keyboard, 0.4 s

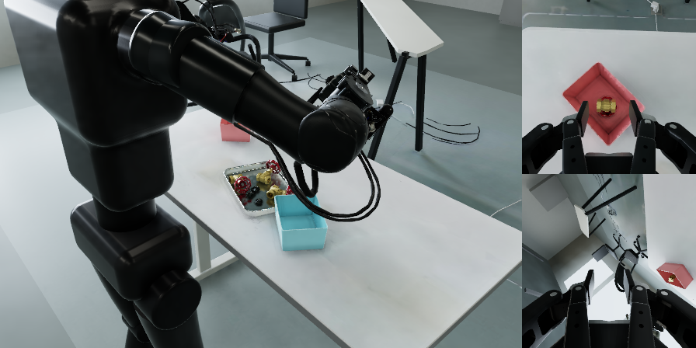R 210 398 1005, 21 34 92, -64 76 -13, 39. L -85 544 1399, 41 84 36, 67 -1 -74, 52. Camera 705, 0 52 85, 100 0 0

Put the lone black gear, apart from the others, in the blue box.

R> a43 f38 s3 k9 e3 j6 x1
